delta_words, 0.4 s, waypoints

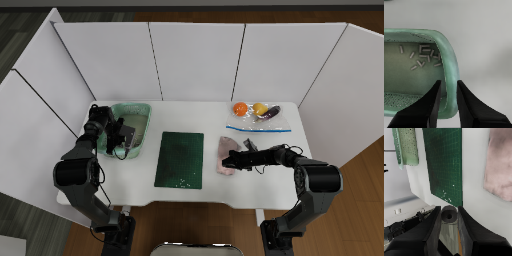R 128 873 383, -79 60 12, 59 80 -10, 21. L -326 833 465, 1 100 4, -15 4 -99, 19. Camera 993, -2 84 54, 100 2 0

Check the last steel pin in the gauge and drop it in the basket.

R right 14 down 24 away 47 tipnear 7 cw 6 tipright 24 close 21 L left 1 down 1 near 1 tipaway 0 open 1
